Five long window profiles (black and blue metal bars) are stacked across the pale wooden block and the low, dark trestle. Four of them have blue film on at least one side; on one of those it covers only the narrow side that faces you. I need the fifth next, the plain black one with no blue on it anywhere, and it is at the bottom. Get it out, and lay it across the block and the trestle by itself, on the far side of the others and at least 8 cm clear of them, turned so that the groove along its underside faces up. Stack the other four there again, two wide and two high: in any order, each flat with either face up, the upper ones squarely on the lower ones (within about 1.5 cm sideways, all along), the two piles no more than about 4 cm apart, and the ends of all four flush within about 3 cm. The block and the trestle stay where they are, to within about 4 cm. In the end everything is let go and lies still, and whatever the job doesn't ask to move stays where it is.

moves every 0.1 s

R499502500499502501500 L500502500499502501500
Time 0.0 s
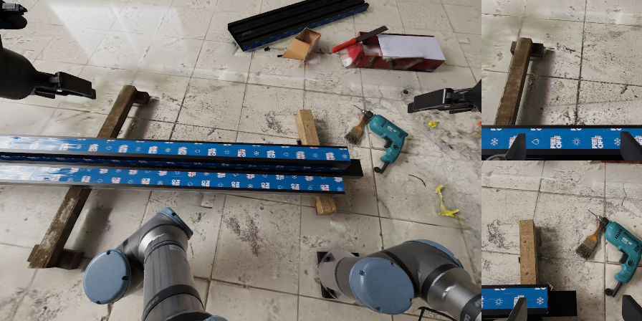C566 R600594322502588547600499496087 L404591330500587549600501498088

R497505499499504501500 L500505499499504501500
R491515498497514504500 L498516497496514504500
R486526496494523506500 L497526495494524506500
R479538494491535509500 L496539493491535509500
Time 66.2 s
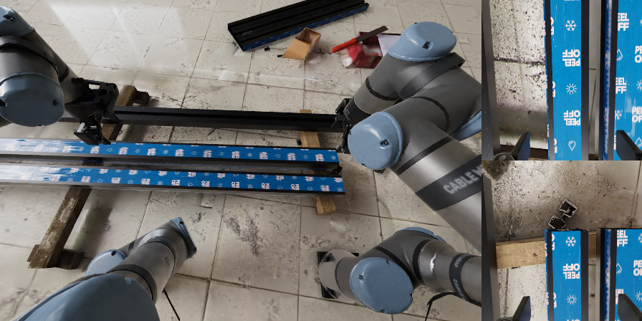C566 R569636326499600500496500400082 L398634332498600500497500400081

hold
hold
hold
hold
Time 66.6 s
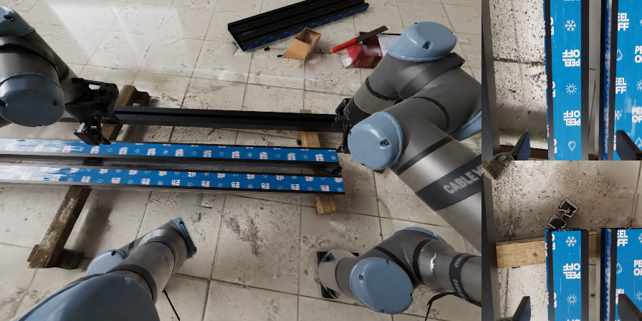C566 R569636326499600500496500400082 L398634332498600500497500400081

done
